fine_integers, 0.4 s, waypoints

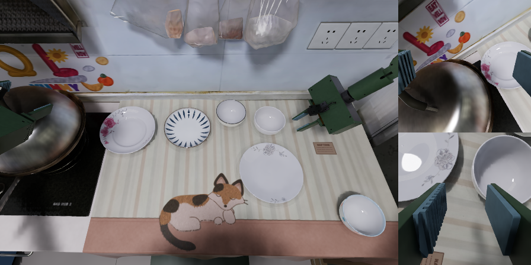R 550 -332 129, 0 46 -89, 97 21 11, 35. L 456 365 372, 79 -3 -61, -34 -85 -41, 86. Camera 183 -15 718, 49 2 -87, 2 -100 -1
54959,-33218,12904,-17259,-22021,-5413,3459,45551,36522,37167,-25290,7491,-12566,8600

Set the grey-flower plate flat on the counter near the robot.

51976,-34529,12046,-20090,-12861,-2143,3572,45556,36519,37147,-25289,7493,-12556,8600
